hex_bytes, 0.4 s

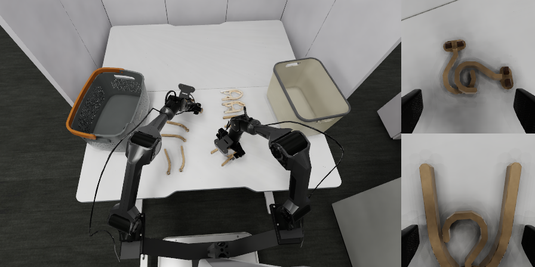R 128 967 438, -13 99 -9, -59 0 81, 99. L -58 925 667, 19 83 53, 94 1 -35, 89. Camera 993, 0 88 48, 100 0 0

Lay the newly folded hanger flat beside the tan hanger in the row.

7E77FF84080C8057FB0047FC800802800800800191
